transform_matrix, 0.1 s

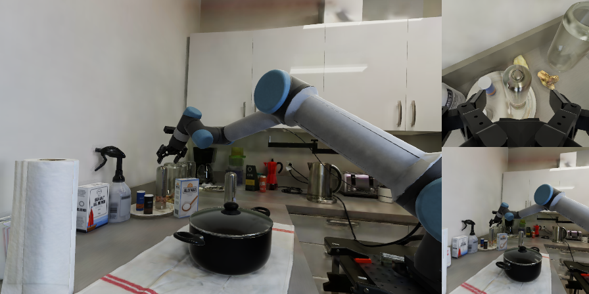R 869 -437 240, 54 -31 -78, -51 -86 0, 85. Camera 401 528 320, 21 -98 0, -98 -21 4
matrix: 0.675 -0.507 0.537 0.869 -0.399 -0.862 -0.313 -0.437 0.621 -0.003 -0.784 0.240; gripper: 0.085

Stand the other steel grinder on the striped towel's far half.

matrix: 0.675 -0.506 0.537 0.875 -0.399 -0.863 -0.312 -0.441 0.621 -0.004 -0.784 0.230
